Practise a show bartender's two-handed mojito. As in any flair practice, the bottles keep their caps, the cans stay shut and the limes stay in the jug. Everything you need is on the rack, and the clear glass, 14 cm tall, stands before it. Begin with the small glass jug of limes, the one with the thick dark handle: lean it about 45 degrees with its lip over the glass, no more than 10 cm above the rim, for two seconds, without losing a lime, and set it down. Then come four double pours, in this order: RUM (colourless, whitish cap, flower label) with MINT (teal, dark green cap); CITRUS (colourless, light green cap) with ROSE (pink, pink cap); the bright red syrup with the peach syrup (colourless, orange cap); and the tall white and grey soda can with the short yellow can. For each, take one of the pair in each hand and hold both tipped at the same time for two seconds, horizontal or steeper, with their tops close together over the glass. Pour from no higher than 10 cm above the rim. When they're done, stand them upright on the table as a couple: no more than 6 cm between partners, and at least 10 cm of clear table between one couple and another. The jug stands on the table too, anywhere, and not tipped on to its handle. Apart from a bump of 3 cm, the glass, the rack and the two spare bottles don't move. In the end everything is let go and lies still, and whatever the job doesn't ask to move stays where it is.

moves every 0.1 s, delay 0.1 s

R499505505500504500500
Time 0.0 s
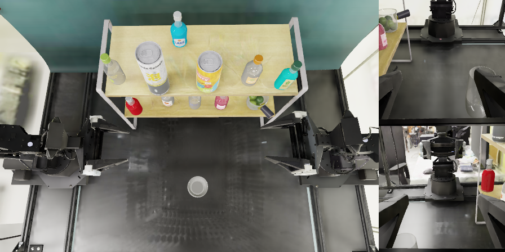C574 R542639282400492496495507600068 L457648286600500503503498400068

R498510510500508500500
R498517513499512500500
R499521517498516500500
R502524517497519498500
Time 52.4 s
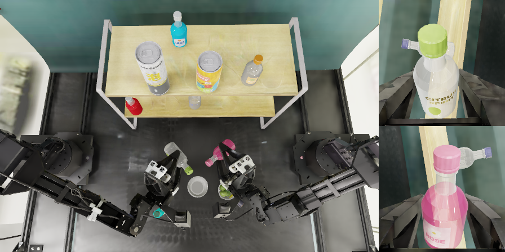C574 R516672284446518582515406530037 L492660280559513580514596474035

R494504478511492483490 L507512491512508513490
R496502485506494490490 L504506494508506508490
R497502487506495491490 L503504494508505507490
R497502487507495490490 L504503495509506508490
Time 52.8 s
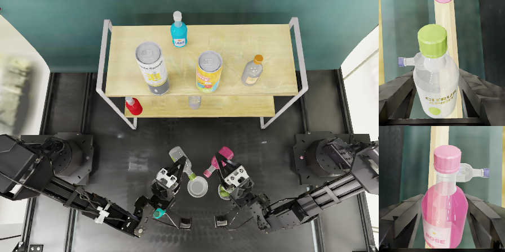C574 R515673279442518580496402519037 L496667277563513577495599487035

R497502488506495491490 L503503496508505508490
R497502488506495492490 L502501497507505507490
R497501489506495492490 L502502496507505506490
R497501489506495492490 L502501497507505506490
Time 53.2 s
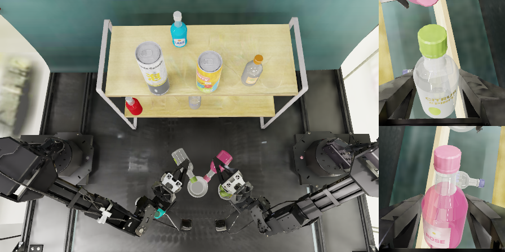C574 R515674276441518579484402510037 L497670275566513574482598498035

R497500489505495493490 L502501497506505506490
R496500489505495493490 L502501497506504506490
R497500491503496496490 L502498497504503502490
R498498494 L500496498
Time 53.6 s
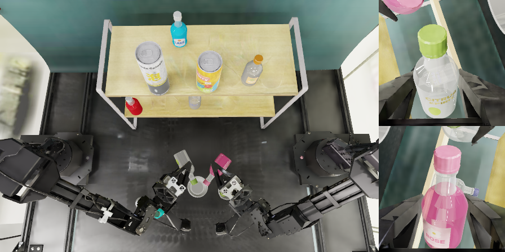C574 R514675274439518577474403502037 L498673274569514571472596508035

R499499496 L499494499
R499499496 L499494499
R499498496 L499493500
R499498496 L499493499
R500499497 L499493500
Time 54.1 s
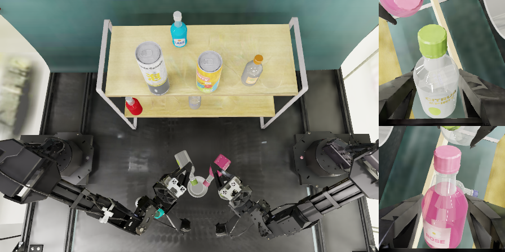C574 R514675273438518577474404502037 L499673274569513571472596510035

L499494500
L499495500
L499495500
L500496501
